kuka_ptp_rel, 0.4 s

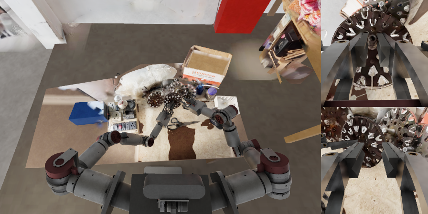R joints 132 -78 -98 -94 29 81 -8, 527 -131 150, 62 45 -64, 62 -78 6, 26. L joints 31 101 44 -43 21 61 -98, 541 -60 77, 88 -46 -15, -42 -56 -72, 13. Camera -2 38 1191, 42 0 -91, 0 -100 1

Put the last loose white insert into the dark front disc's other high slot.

R: PTP_REL {A1 -5.75, A2 4.02, A3 1.11, A4 -0.57, A5 8.28, A6 -6.05, A7 -5.65}
R: GRIP(27.0)
L: GRIP(7.9)
